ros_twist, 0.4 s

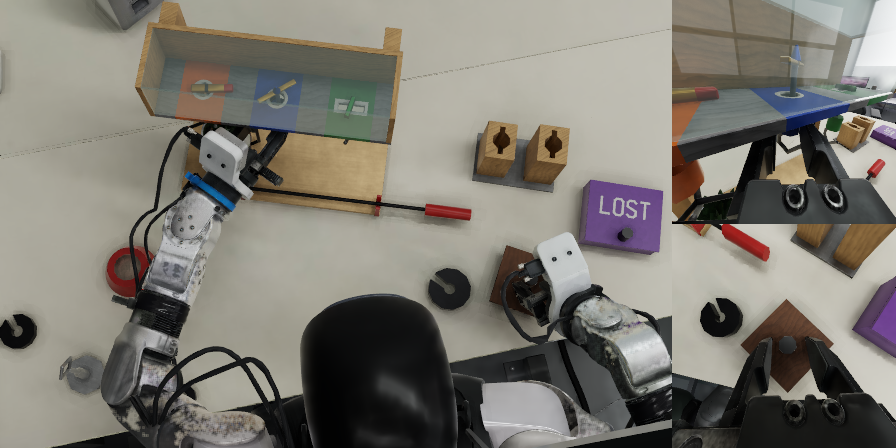R 170 -236 37, 54 19 -82, 29 -96 -2, 35. L 394 45 173, 71 -70 10, -71 -71 1, 20. Camera -5 42 1085, 27 -4 -96, -16 -99 0

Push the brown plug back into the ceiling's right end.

right_twist: {linear: {x: -0.001, y: 0.003, z: 0.002}, angular: {x: 0.02, y: -0.01, z: -0.02}}
right_gripper: {position: 0.000}
left_twist: {linear: {x: 0.004, y: 0.003, z: -0.027}, angular: {x: 0.00, y: 0.00, z: 0.01}}
left_gripper: {position: 0.000}
